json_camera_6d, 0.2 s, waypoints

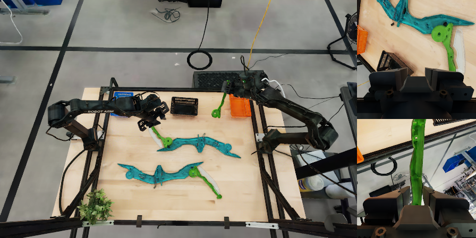R 250 -158 995, -46 -28 84, -86 -11 -50, 17. L -85 8 986, 51 25 82, -76 57 31, 31. Camera 1035, 1 -42 -91
{"right": {"position": [0.250, -0.158, 0.995], "rotation": [-0.236, 0.953, 0.189, -0.856, -0.111, -0.505], "gripper": 0.017}, "left": {"position": [-0.085, 0.008, 0.986], "rotation": [0.395, 0.783, -0.481, -0.761, 0.572, 0.306], "gripper": 0.031}}

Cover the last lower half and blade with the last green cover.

{"right": {"position": [0.221, -0.146, 0.980], "rotation": [-0.327, 0.931, 0.160, -0.752, -0.153, -0.642], "gripper": 0.000}, "left": {"position": [-0.070, 0.002, 0.971], "rotation": [0.347, 0.799, -0.491, -0.695, 0.571, 0.437], "gripper": 0.032}}
